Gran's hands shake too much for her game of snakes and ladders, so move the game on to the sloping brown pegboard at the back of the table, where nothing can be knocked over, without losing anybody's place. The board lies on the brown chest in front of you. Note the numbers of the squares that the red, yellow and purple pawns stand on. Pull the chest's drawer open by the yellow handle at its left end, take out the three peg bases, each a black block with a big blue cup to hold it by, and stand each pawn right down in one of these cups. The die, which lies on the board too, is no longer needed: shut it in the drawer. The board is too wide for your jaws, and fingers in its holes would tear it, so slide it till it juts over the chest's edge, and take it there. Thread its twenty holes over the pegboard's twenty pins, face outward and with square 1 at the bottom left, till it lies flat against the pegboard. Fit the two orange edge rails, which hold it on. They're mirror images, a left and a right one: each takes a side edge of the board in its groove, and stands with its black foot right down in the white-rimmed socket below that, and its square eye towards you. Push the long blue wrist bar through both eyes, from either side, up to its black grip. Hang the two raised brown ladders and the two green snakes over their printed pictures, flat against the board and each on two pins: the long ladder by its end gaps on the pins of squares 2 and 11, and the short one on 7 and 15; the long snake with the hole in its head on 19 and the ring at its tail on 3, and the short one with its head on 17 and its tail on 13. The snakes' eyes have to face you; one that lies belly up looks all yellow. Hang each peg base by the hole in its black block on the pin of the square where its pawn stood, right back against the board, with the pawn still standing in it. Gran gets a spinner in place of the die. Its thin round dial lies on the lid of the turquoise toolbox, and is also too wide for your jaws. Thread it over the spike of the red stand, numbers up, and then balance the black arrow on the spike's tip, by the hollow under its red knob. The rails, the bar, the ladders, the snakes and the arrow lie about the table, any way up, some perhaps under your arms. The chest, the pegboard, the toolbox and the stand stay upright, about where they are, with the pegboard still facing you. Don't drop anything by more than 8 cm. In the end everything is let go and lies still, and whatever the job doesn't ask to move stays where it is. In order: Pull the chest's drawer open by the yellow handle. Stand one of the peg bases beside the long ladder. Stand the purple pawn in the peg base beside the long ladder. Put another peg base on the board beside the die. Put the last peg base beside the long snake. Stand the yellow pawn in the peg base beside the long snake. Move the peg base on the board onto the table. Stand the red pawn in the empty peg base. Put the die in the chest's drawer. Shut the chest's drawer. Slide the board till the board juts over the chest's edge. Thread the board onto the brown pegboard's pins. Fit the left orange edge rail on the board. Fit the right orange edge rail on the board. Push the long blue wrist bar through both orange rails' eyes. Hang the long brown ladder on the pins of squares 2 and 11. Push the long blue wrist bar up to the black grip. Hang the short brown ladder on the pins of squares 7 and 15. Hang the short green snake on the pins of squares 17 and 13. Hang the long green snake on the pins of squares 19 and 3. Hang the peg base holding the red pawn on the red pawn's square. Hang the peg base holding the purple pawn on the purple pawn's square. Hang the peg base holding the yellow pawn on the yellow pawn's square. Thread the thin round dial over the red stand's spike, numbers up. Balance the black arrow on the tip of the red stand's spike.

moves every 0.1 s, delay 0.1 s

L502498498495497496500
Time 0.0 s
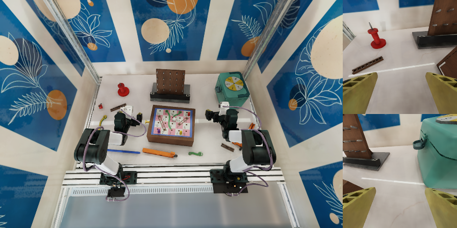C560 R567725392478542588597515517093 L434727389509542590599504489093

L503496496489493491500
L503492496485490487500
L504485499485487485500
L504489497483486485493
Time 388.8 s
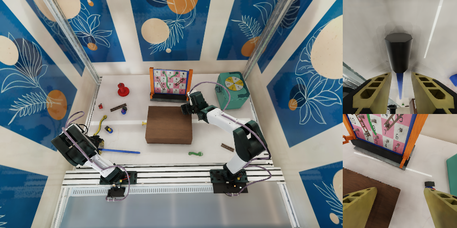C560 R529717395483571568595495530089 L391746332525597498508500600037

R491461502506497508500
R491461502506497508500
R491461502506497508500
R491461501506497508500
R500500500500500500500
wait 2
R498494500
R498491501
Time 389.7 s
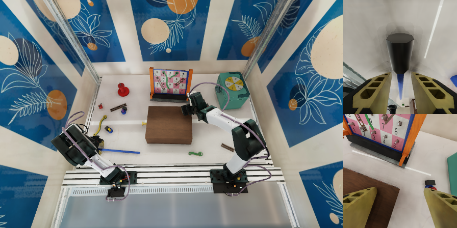C560 R530720395484573567595494529089 L391746331525597497508501600037

R499496500501500501500
R500500500500500500500
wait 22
R498495500501500501500
R497490501502499502500 L499500500
R497486501502499503500
R496482501503499504500
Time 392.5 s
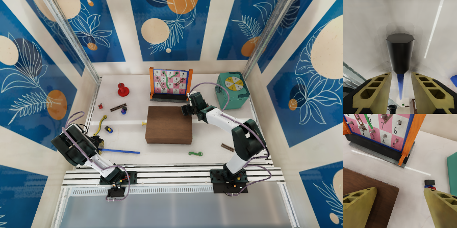C560 R530720395485573567595493529089 L391746331525597497508501600037

R495478501504499505500
R495474502504499505500
R494470502505499506500
R494468503505499506500
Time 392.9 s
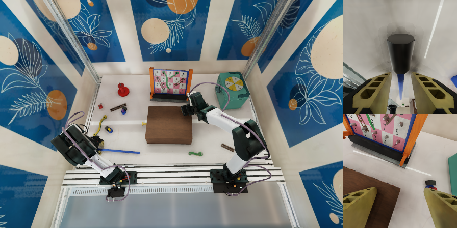C560 R529719394483572567595495530089 L391746331526597497508501600037

R494467503506499506500
R494467503505499506500
R495469503505499506500
R495469503505499506500
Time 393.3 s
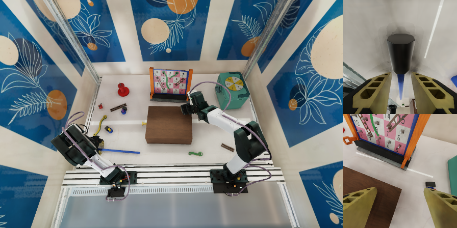C560 R528716395480570568595497531089 L391746331526597497508501600037

R496470503505499505500
R496469503505499505500
R496471503504500505500
R497474503504500504500
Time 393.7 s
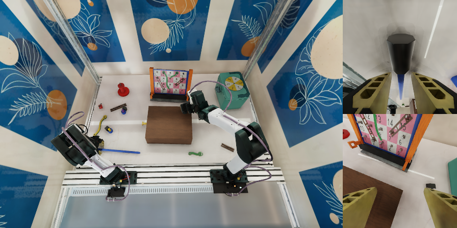C560 R527714395478569569595498532089 L391746331526597497508501600037

R498477502503500504500
R499479501503500503500
R499479501503500503500
R499479501503500503500
R499479501503501503500
R499479501503501503500
R499479501503501503500
R499479502503500503500
R499479502503500503500
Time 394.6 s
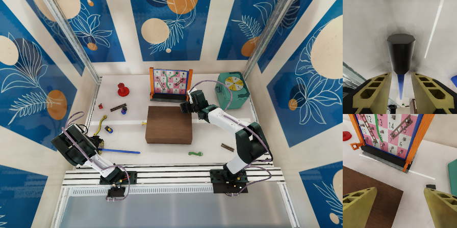C560 R527712395477568569595499533089 L391746331526597497508501600037

R499481502503500503500
R500485501502500503500
R500487501
R500487501
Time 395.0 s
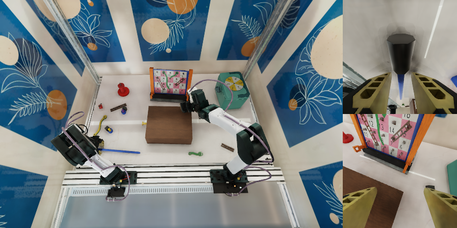C560 R527710395476567570594499533089 L391746331526597497508501600037

R499487501
R499487500
R499487500
R500487501
R499487501
R499488500
R499488501
R499488501
R499488501 L500500499501500500462
R499488501 L500500500501500500462
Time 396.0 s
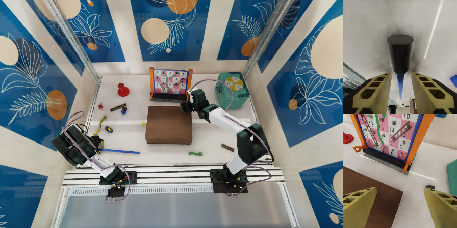C560 R527710395476567570594499533089 L390746331525597497508501600026

R499488501 L500500500500500500486
R499488501 L501500500500500500489
R500491501 L501500500500500500489
R500495500 L501500500500500500489
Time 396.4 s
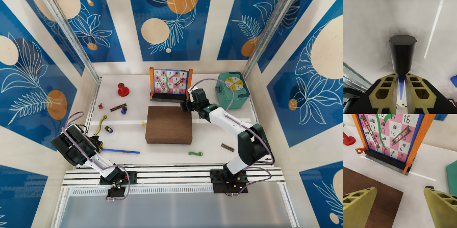C560 R527708396475566571594500533089 L390746331525597497508501600011

hold
hold
hold
hold
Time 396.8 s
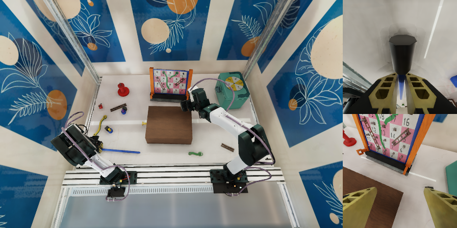C560 R527707396475566571594500533089 L390746331525597497508501600011

L509497500
L518495499
L517495498
L521496496
L521498496
L523499495
